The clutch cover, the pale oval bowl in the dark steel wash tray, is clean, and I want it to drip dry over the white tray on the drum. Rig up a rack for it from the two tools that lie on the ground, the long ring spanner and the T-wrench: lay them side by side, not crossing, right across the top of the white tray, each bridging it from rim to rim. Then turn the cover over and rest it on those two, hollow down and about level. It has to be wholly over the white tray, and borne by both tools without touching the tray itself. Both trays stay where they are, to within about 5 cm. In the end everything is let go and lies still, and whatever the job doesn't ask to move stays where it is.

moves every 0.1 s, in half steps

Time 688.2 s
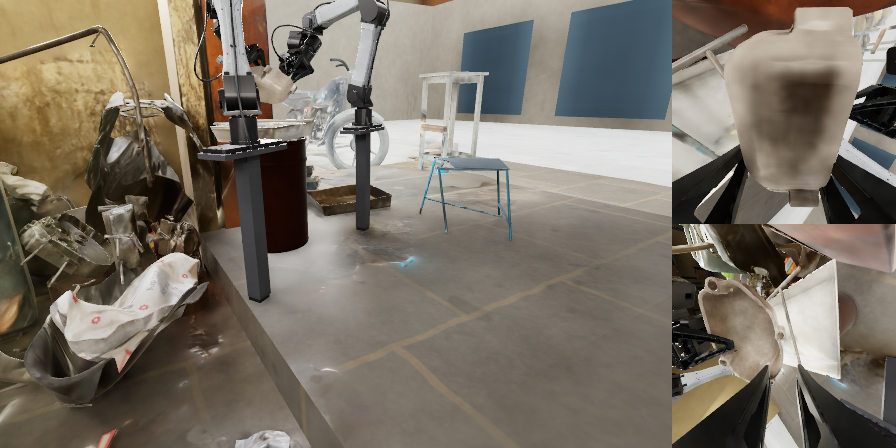C519 R460490605453570445544572554030 L441491577543577548550436558065

R513520567508490498500 L500484504501512529490
R514520569505492497500 L496484502498516537490
R515522562504494494500 L493488499495518545490
R514524547504492494500 L491490500495520549490
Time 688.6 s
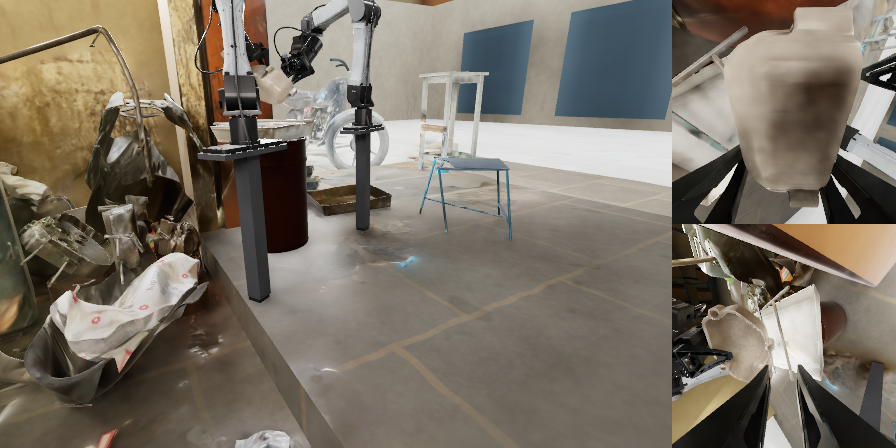C519 R460490615452570446542572556030 L442490576537583542561444556065

R514522524504492494500 L488492497493520554490
R514522511503494492500 L483494497494520556490
R515522504499496489500 L480494496492520557490
R516522501498498487500 L478494495490520558490
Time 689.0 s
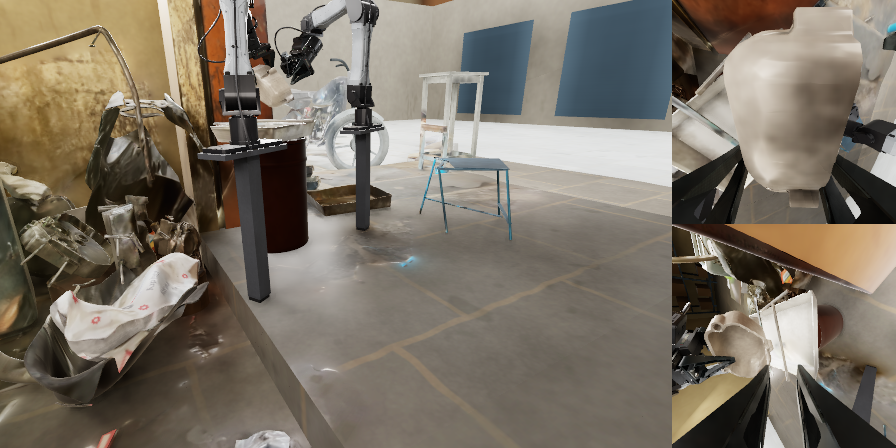C519 R460490618452570446538571559030 L444490575520592533580465549065

R514522502497500486500 L475494494491518560490
R514522502497500486500 L473494495492518562490
R513522505498500487500 L470492493492518562490
R512516505502500490500 L467490492490518563490
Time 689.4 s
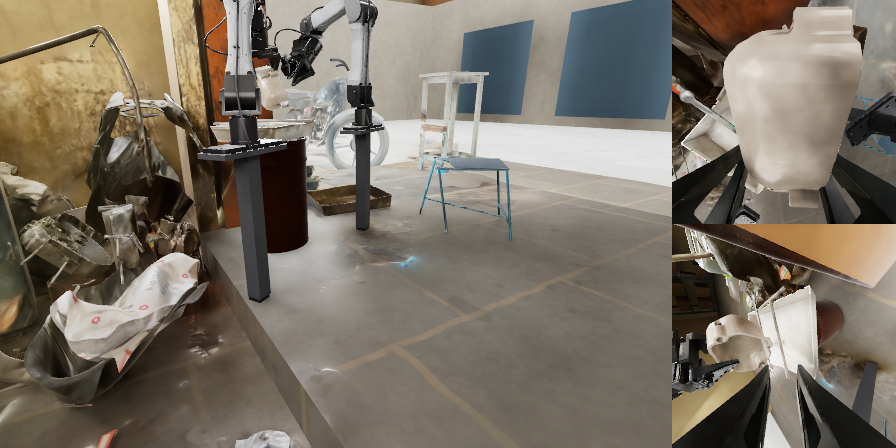C519 R461491618455570445541571557030 L445491573504596526591486539065

R508512503504500494500 L465490492489516565490
R507508501 L463488492490516567490
R504506500 L461488492490516567490
R504504498 L457486490491516569490
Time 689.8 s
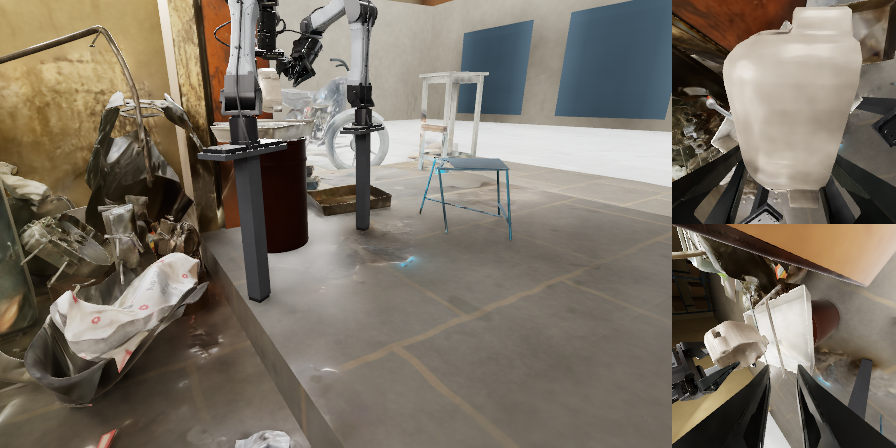C519 R461492619456572446542569559030 L446492572486597522596508527065

R503502496 L455484491490516571490
R503502496 L454486489489516572490
R503502496 L453490485488516575490
R503502496 L451492482486516576490
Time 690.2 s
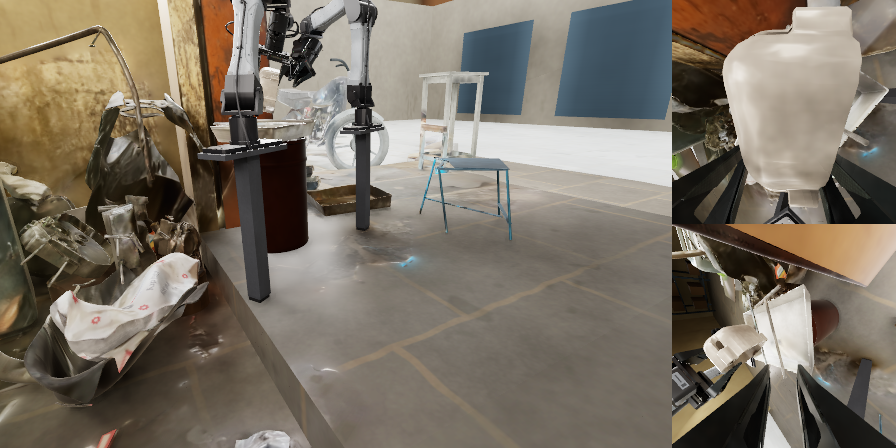C519 R461492619456572446542569559030 L447492572467592522594530515065

R503502496 L449494478485514579490
R503502496 L448490481488514579490
L448486485490516580490
L448482485488516581490
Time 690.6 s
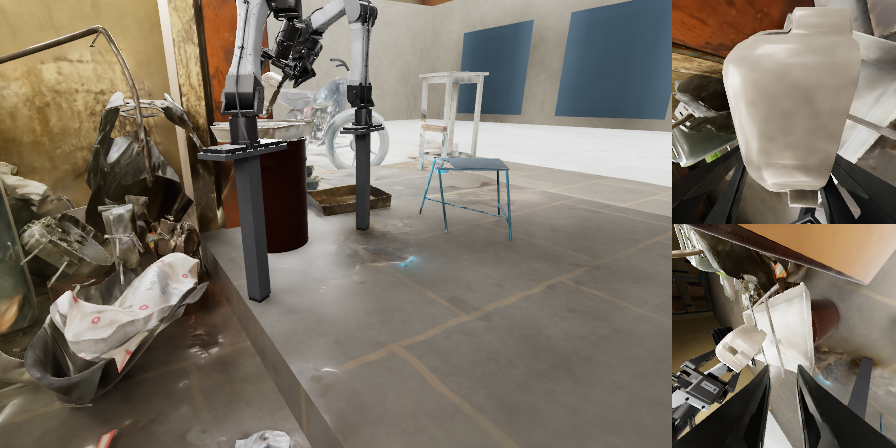C519 R462493618457572446543569558030 L448495570450584521586551502065

L447474483489516583490
L448468485492516584490
L449468487492516584490
L452462488492516584490
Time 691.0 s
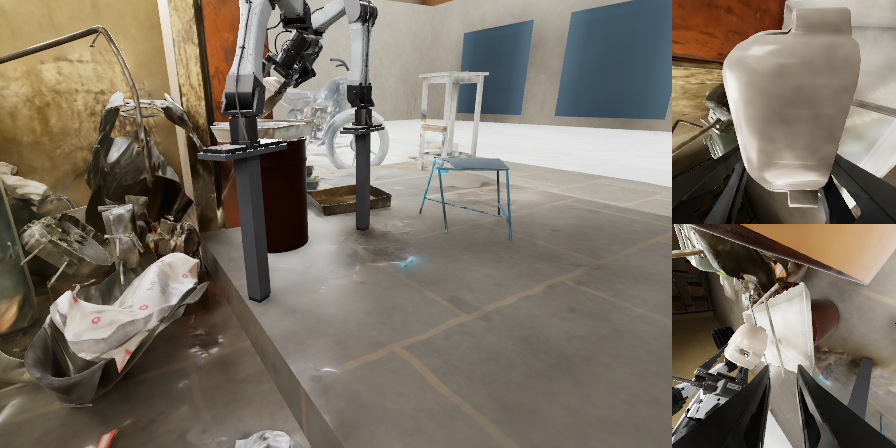C519 R462493618457572446542569558030 L447498568436573522573567489065

L451464491497514580490
L454466493498512574490
L456470492499508567490
L457468494500506560490
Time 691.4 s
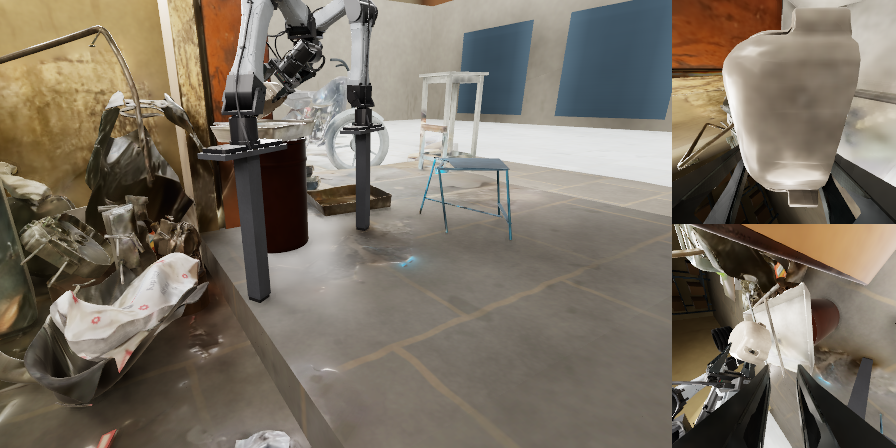C519 R462493618457572446542569558030 L446501567427564525561577482065

L460468495502504555490
L462470494502502550490
L464472495503500547490
L465472497504500545490
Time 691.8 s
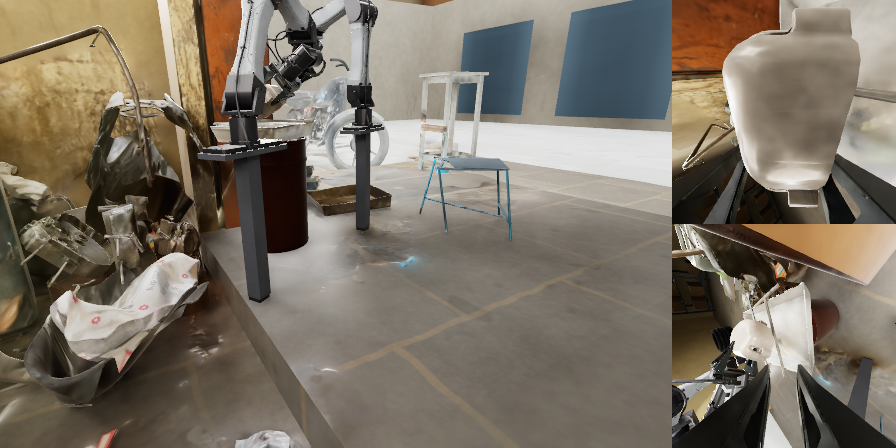C519 R462493618457572446542569558030 L446503567425561526558579481065

L464472495504500545490
L466474494503500543490
L467472492502498541490
L467472492503498538490
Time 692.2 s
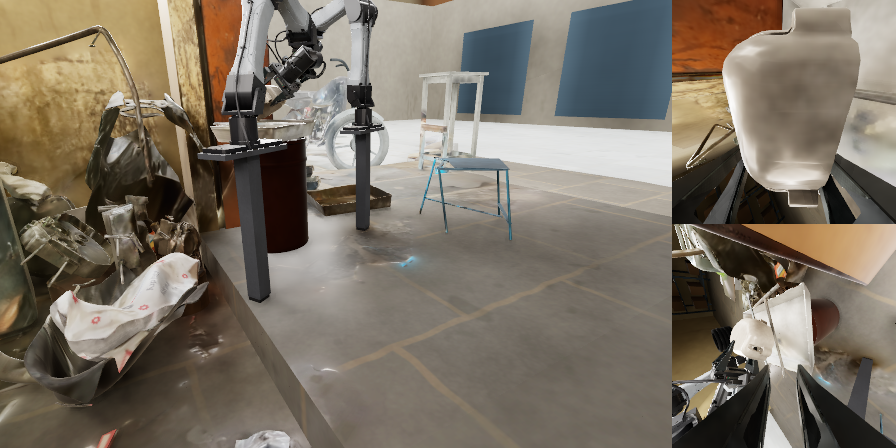C519 R462493618457572446542569558030 L445503568424559527556581481065

L470472493503498538490
L469472491503498538490
L469472491502498537490
L471470494503498534490
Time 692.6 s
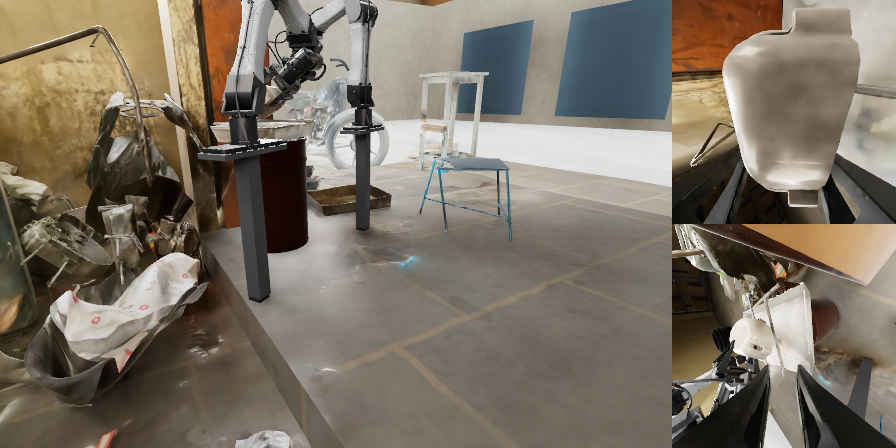C519 R462493618457572446542569558030 L445504567422557527553582480065

L473468500504498531490
L476466501505498529490
L479466502508498525490
L482464504509498522490
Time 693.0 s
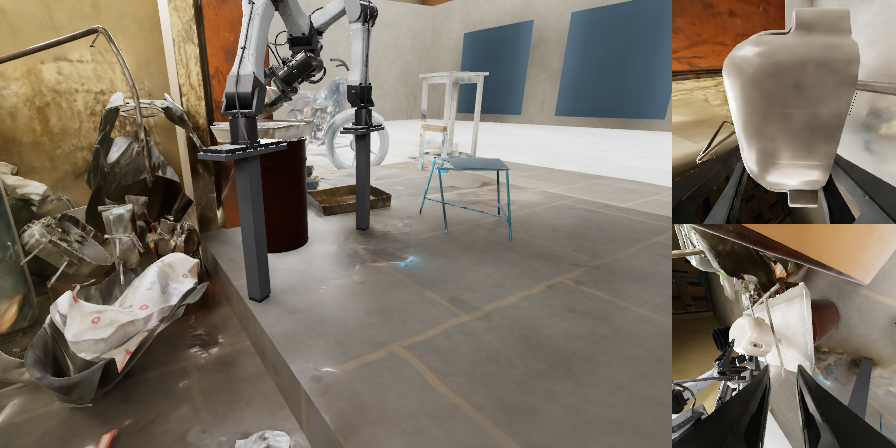C519 R462493618457572446542569558030 L444504566419553526549585480065

L484466503508500521490
L487470504506500517490
L491476504504500513490
L495482503504500509490
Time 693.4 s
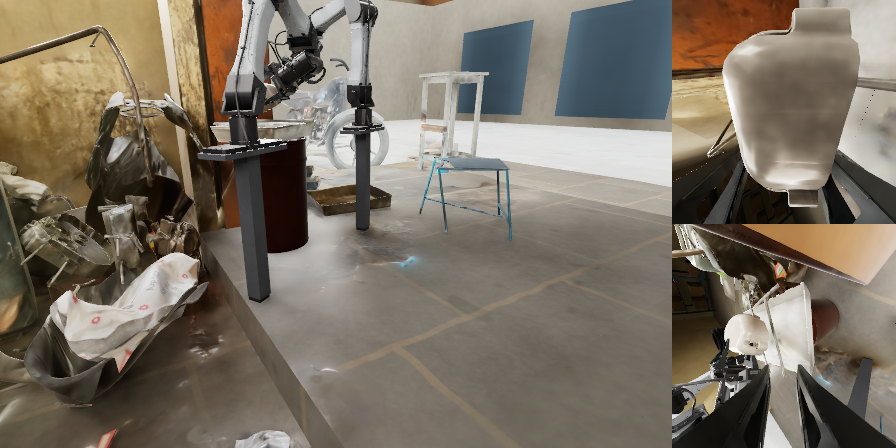C519 R462493618457572446542569558030 L442501567416547527544588482065

L497486504
L499492503
L501496502
hold
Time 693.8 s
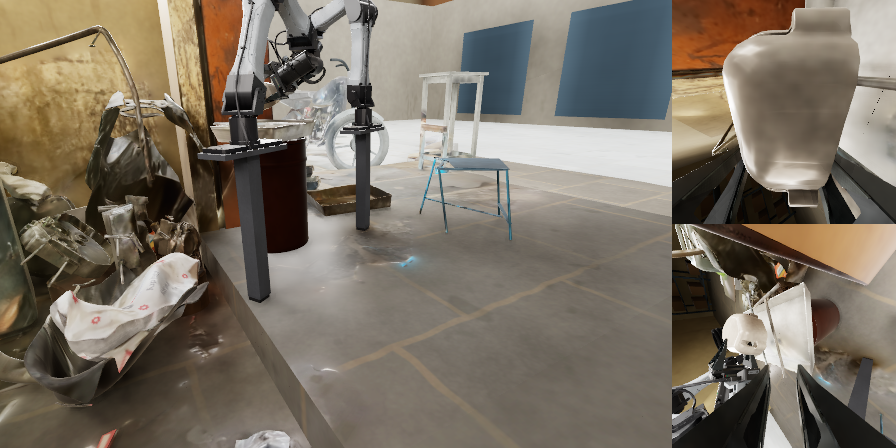C519 R462493618456572446542569558030 L441500567415545527542589482065

hold
L503502501
L503506501
L502516499
L502524499
L502530499
L503534496
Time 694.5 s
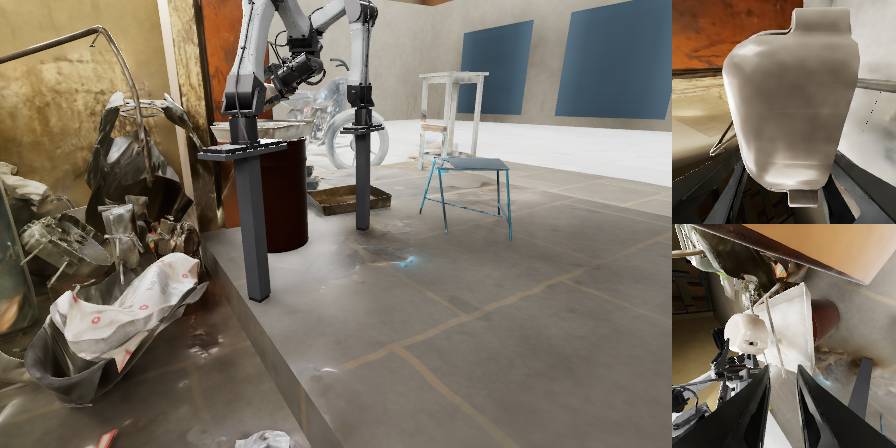C519 R462493618456572446542569558030 L442502567415545528542589483065

L504534498497500499514
L504534498
L505536497497500499532
L511556495493500490521
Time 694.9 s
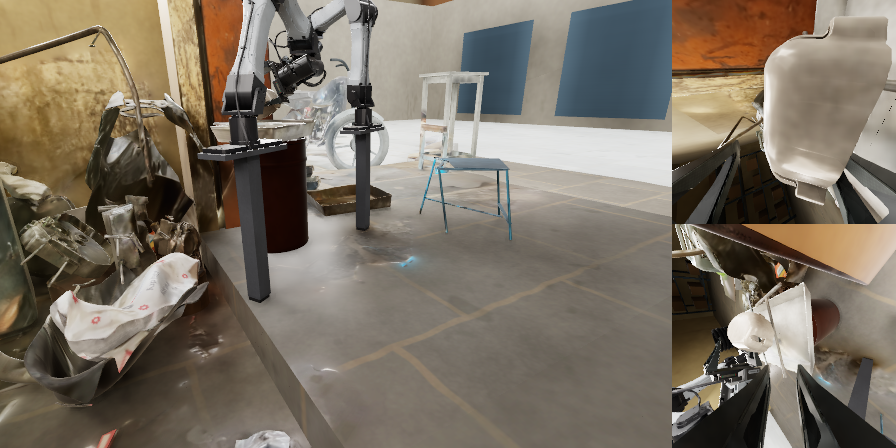C519 R462493618456572446542569558030 L441500567412538529536592486088

L515576490489500486510
L516588488488500484500
L514588489485500483500
L514588487485500483500
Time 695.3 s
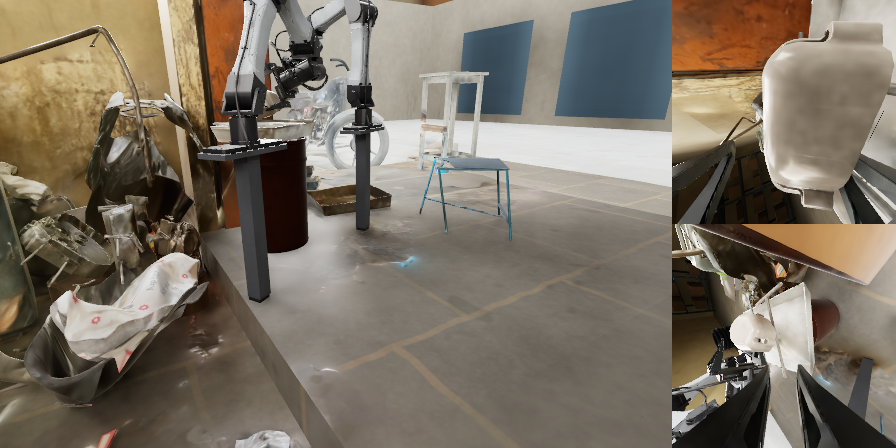C519 R462493618456572446542569558030 L442502568412537531534593487097

L512584488487498482500
L512584488487498482500
L512584488487498482500
L511578486485498483500
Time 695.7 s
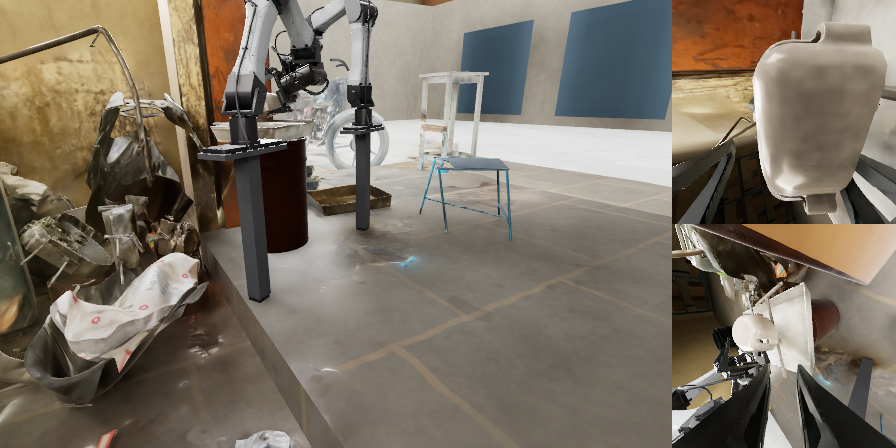C519 R462493618456572446542569558030 L442506568412537530534593487098

L511576486487498482500
L511576486487498482500
L511572486487500482500
L511568486487500482500
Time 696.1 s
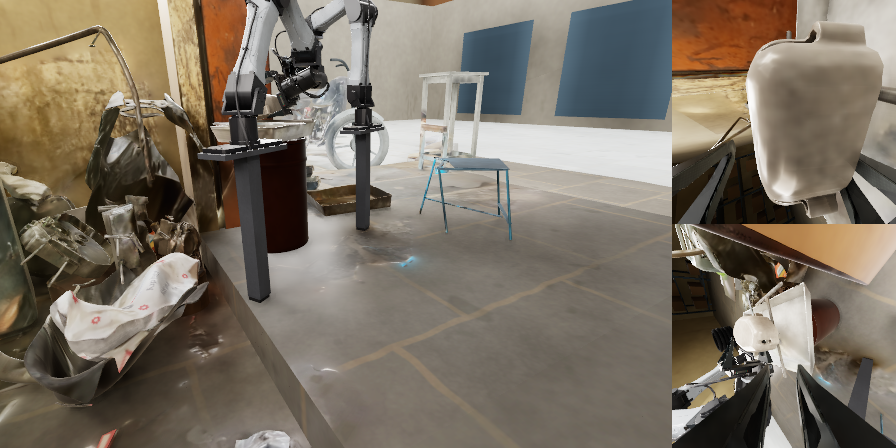C519 R462493618456572446542569558030 L443508567412537530534593487098

L509564487485500483500
L509562487485500483500
L509562487485500483500
L509560487485498483500
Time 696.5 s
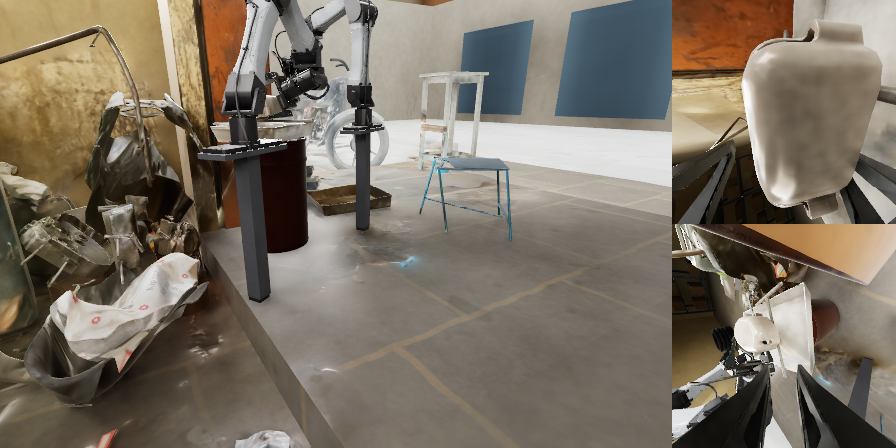C519 R462493618456572446542569558030 L443510567412537530535593487098

L510554488487498482500
L509542491490498485500
L507526492494500487500
L505514496496500491500
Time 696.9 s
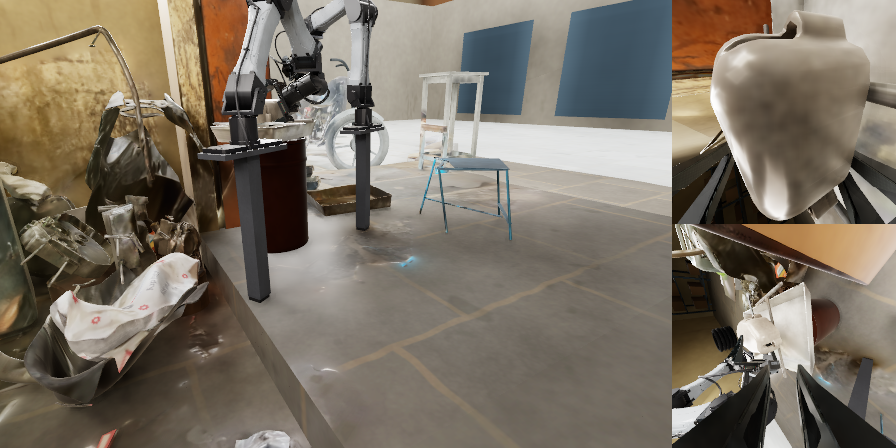C519 R462493618456572446542569558030 L443515566414542528539591483098

L503510496496500493500
L504506498497500495500
L502504499
hold
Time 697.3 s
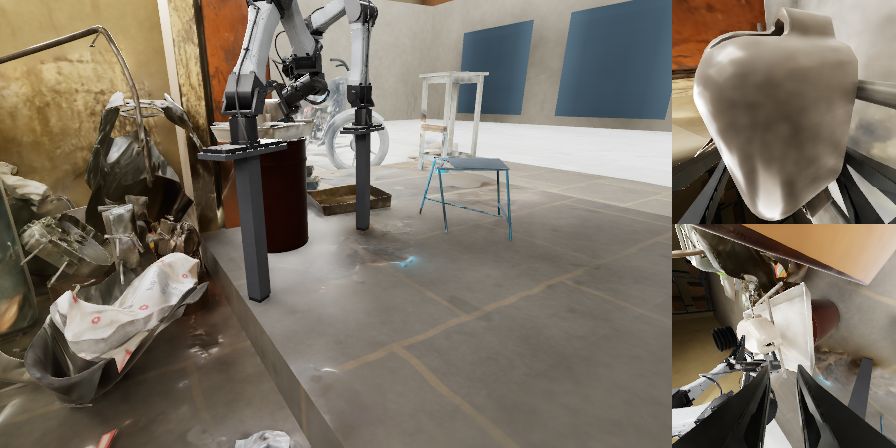C519 R462493618456572446542569558030 L444516566415545528541589482098

hold
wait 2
L502496499
L506494499
L518490496
